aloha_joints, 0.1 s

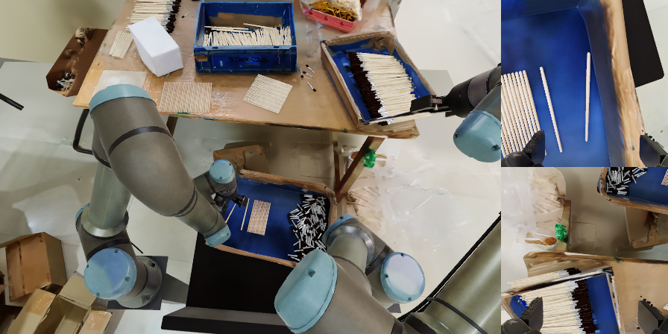R joints 45 -126 111 -95 -71 -40, 371 -430 285, 45 2 -89, 1 100 2, 88. L joints 30 -59 139 -175 -88 -35, 325 96 -239, 7 -3 -100, 41 91 0, 87. Camera -89 23 845, 46 -1 -89, 1 -100 1
[0.528, -1.032, 2.433, -3.051, -1.533, -0.612, 0.99, 0.787, -2.204, 1.936, -1.650, -1.240, -0.704, 1.00]

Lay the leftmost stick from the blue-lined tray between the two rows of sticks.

[0.508, -0.998, 2.448, -3.091, -1.535, -0.617, 0.99, 0.787, -2.204, 1.936, -1.650, -1.240, -0.704, 1.00]
